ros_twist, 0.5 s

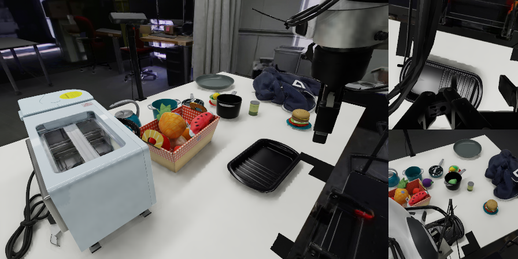R 290 27 232, -7 -16 -98, -20 97 -15, 57. Camera 246 444 444, 58 -62 -53, -73 -68 0

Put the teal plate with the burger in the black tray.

twist: {linear: {x: 0.089, y: -0.196, z: -0.105}, angular: {x: -0.44, y: -0.04, z: -0.20}}
gripper: {position: 0.010}
